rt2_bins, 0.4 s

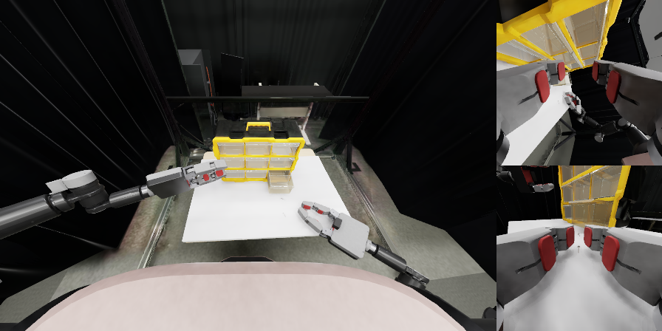R 372 -263 36, 63 77 -7, 78 -63 0, 25. L 459 99 223, 44 -90 -9, -24 -21 95, 61. Base. Camera 78 -1 675, 66 -1 -75, -1 -100 0

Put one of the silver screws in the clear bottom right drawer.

0 129 130 125 128 128 128 196 128 128 128 128 128 128 110 128 128 128
